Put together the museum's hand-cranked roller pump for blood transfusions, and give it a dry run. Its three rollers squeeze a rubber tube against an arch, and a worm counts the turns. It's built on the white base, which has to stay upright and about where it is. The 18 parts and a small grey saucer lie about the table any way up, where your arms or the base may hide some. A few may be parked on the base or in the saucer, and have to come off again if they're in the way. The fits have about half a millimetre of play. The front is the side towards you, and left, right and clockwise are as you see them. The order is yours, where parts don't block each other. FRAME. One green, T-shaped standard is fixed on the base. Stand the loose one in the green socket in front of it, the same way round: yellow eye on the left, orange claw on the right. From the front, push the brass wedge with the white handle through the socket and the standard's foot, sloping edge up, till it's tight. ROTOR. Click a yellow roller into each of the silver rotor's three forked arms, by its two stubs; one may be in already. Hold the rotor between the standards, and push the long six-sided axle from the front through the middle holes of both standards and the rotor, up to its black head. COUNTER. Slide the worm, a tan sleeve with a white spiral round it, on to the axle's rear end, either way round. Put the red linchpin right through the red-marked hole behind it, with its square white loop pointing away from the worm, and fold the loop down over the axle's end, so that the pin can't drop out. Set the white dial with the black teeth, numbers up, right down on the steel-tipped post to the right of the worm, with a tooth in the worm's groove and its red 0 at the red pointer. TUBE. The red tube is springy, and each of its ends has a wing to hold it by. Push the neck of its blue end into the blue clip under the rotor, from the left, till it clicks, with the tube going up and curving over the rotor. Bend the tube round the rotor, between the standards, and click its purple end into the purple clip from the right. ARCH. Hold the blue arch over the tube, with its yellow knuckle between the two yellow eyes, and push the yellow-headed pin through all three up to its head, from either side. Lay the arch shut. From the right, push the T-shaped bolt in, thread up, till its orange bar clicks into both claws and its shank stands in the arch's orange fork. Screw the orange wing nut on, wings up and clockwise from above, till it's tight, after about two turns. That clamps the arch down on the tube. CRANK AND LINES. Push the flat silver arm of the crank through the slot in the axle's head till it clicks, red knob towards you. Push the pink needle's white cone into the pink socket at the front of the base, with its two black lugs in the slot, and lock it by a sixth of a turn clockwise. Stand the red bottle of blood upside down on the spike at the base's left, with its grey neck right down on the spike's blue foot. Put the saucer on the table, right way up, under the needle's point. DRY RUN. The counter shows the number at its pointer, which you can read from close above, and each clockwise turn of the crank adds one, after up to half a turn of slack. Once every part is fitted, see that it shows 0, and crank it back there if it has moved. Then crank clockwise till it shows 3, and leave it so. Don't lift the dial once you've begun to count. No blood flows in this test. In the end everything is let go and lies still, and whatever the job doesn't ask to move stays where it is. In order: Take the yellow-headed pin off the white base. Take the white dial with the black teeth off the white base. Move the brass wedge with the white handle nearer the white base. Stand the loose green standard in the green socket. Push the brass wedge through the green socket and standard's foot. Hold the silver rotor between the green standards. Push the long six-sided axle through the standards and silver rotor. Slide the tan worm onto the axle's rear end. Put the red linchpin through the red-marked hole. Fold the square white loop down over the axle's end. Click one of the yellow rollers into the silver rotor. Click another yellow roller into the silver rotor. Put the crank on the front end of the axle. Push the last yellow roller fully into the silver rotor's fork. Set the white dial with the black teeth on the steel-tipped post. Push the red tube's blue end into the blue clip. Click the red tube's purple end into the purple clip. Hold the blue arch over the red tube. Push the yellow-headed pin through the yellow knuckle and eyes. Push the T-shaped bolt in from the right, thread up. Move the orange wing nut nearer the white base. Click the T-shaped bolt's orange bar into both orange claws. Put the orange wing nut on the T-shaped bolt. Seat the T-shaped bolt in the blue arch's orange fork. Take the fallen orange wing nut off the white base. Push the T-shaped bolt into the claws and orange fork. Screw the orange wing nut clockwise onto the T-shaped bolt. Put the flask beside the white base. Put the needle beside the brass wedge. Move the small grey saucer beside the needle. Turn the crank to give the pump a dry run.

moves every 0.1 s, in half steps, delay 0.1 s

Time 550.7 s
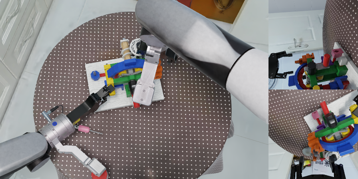C571 R511719352502599515402499521060e561627287 L481736336574513566485599498016e379685253

R502500500500452500500e520514503
R500500500500452498500e520518503
R496502498498454500500
R496500498498454500500
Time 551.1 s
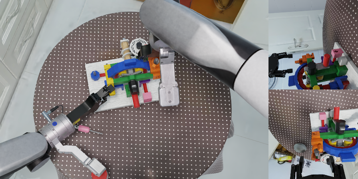C571 R512718352498599515401501485060e564629288 L481736336574513566485599498016e379685253

R498500500498454500500
R498502498498456500500
R498502498498458500500
R496502498496458502500
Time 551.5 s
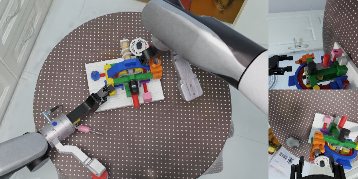C571 R512718352496599514410502456060e566632288 L481736336574513566485599498016e379685253

R494504496496458502500
R502500498498456498500
R502496498500456496500e484478497
R502498500498458498500
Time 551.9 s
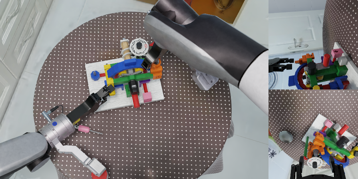C571 R511719351491599509431501428060e566632288 L481736336574513566485599498016e379685253

R500498502500460498500
R500498502500464498500
R500498500500466498500e476478496
R500502502500480498500e484490499
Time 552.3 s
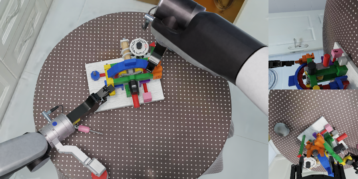C571 R511719351489599505454500411060e563629288 L481736336574513566485599498016e379685253

R502506502502494498500
R498506500
R498504498
hold
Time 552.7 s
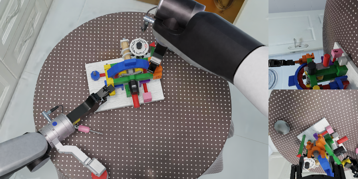C571 R512720351490599506459501409060e562628288 L481736336574513566485599498016e379685253

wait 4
R500506500500500500494
R500512500500500502494
R500514500
R502514500498500504500
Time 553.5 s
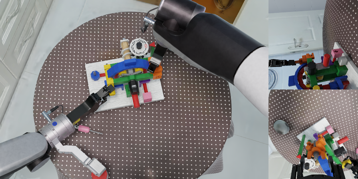C571 R512721352489599506459501409055e562629288 L481736336574513566485599498016e379685253

R500514500
R502514500500502504500
R500508500
hold
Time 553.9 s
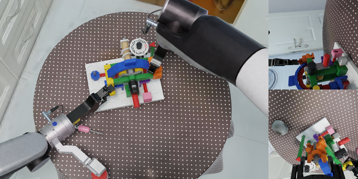C571 R512724352487599506458500409055e563630288 L481736336574513566485599498016e379685253

hold
hold
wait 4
R500500500500500500460
R500500500500500500460
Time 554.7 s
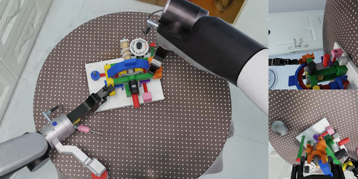C571 R512724352486599506458500409049e564631288 L481736336574513566484599498016e379685253

R500500500500500500460
R500500500500500500460
R500500500500500500460
hold
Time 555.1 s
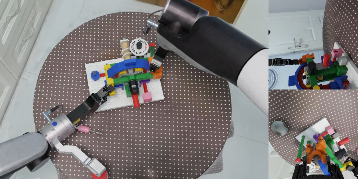C571 R512724352486599506458500409043e563631288 L481736336574513566484599498016e379685253

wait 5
R498500500498506496490
R498502500495514492490
R496502500498522494490
R496502500500526498490
R500502500500528500490
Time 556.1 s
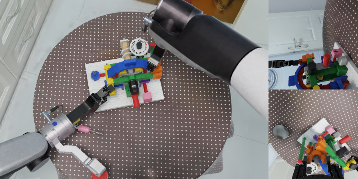C571 R511724352490599506448500415043e562632289 L481736336574513566484599498016e379685253

R500502500500528500490
R500502498500528500490e494490498
R500502498500528500490e486478497
R502502500500526498490
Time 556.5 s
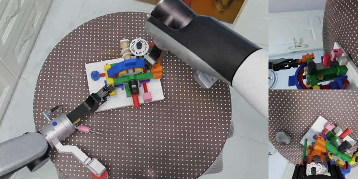C571 R511724352491599508430499428043e563633289 L481736336574513566484599498016e379685253

R500502498500526498490
R500502498500526498490
R500502500500526498490
R500502500500528500490
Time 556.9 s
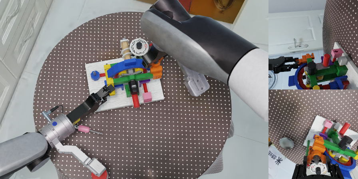C571 R511724352493599509417499444043e561630289 L481736336574513566484599498016e379685253

R500502500500528500490
R500502500502526498490
R500502498502526498490
R500502498500526498490e508514503
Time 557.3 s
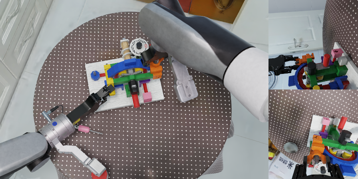C571 R511724352495599511407499463043e558628288 L481736336574513566484599498016e379685253

R500502500500526498490e516524507
R498504498498528502490
R500502498500528500490
R500502500500528500490
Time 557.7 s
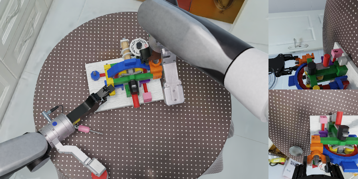C571 R511724352498599511402500482043e559629289 L481736336574513566484599498016e379685253

R500502500500528498490e510520505
R500502500500528498490e514526507
R500504498498528502490
R500500500500500500490
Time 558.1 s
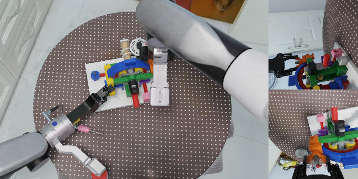C571 R511724352501599512400501502043e560631289 L481736336574513566484599498016e379685253

R500500500500500500490
R500500500500506500490
hold
hold
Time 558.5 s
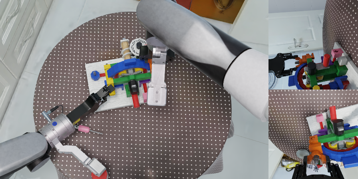C571 R511724352501599512400500505043e560632289 L481736336574513566484599498016e379685253

hold
R500500500500500500514
R500500500500500500509
R500500500500500500507
hold
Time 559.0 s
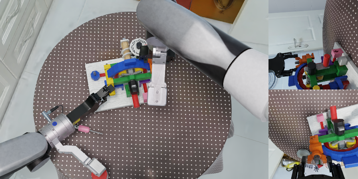C571 R512724352501599512400501505050e560631289 L481736336574513566484599498016e379685253

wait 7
L502500498500500498516
L502500498500500498516
L502500498498500500514
L504500496
